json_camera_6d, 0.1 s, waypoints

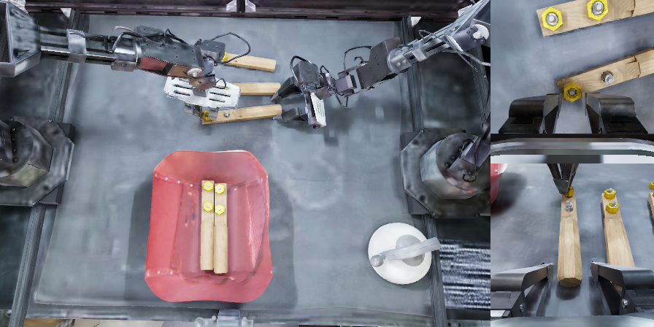R 74 -131 891, -85 24 47, -9 -94 31, 40. L -88 -111 866, 2 28 96, 98 20 -7, 18. Camera 831, 0 -30 -95
{"right": {"position": [0.074, -0.131, 0.891], "rotation": [-0.521, -0.223, -0.824, -0.093, -0.945, 0.314], "gripper": 0.040}, "left": {"position": [-0.088, -0.111, 0.866], "rotation": [0.211, -0.940, 0.267, 0.977, 0.198, -0.075], "gripper": 0.018}}

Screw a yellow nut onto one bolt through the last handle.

{"right": {"position": [0.074, -0.131, 0.891], "rotation": [-0.529, -0.218, -0.820, -0.093, -0.945, 0.312], "gripper": 0.039}, "left": {"position": [-0.093, -0.108, 0.874], "rotation": [0.897, -0.428, 0.110, 0.441, 0.854, -0.277], "gripper": 0.000}}
